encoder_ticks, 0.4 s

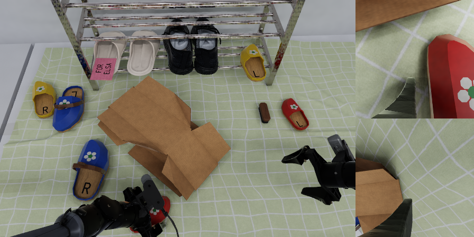R joints -25 80 -37 47 57 -7, 255 -269 102, 30 53 -79, -61 -53 -59, 99. L joints -35 85 -23 -69 14 93, 192 111 16, 23 -43 -87, -88 -48 0, 83. Camera 6 50 777, 54 -2 -84, -3 -100 0
1764,2953,1622,2585,2702,1973,99,1650,3014,1789,1261,2208,3106,83

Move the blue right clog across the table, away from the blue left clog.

1742,2970,1607,2634,2771,1973,100,1650,3014,1789,1261,2208,3106,84
